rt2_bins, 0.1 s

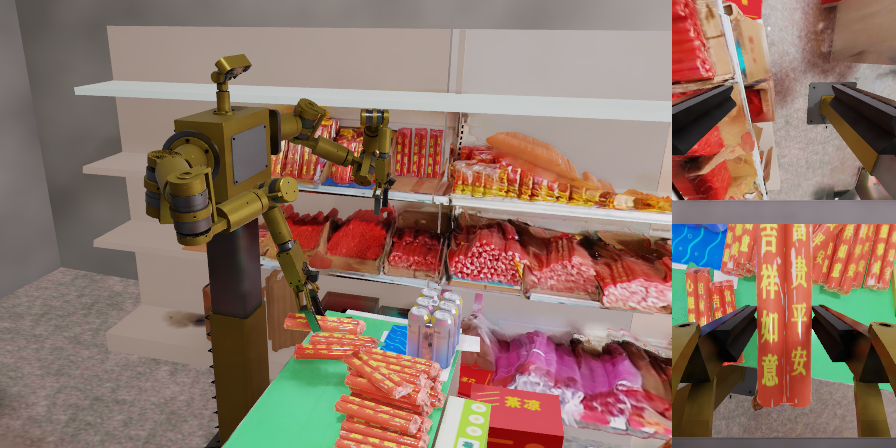R 420 -389 199, 36 7 -93, 18 -98 0, 55. L 348 476 222, -1 -2 -100, -2 -100 2, 91. Camera 932 -1680 984, -32 88 -34, 94 34 0

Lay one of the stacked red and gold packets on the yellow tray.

0 132 114 138 127 129 126 137 128 128 128 128 128 128 1
